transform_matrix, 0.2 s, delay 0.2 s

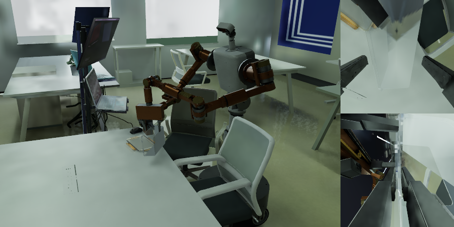R 555 102 183, -3 100 1, -2 1 -100, 6. L 576 160 198, -8 4 -100, -78 61 8, 84. Camera 1032 1743 896, -32 -88 -34, -94 34 0
right matrix: 0.999 -0.025 -0.032 0.555 0.033 0.010 0.999 0.102 -0.024 -1.000 0.011 0.183; gripper: 0.006
left matrix: -0.615 -0.785 -0.077 0.576 -0.788 0.614 0.035 0.160 0.020 0.082 -0.996 0.198; gripper: 0.084

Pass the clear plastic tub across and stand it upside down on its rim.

right matrix: 0.999 -0.025 -0.032 0.555 0.032 0.010 0.999 0.102 -0.024 -1.000 0.011 0.183; gripper: 0.000
left matrix: -0.615 -0.784 -0.078 0.576 -0.788 0.615 0.035 0.160 0.020 0.083 -0.996 0.187
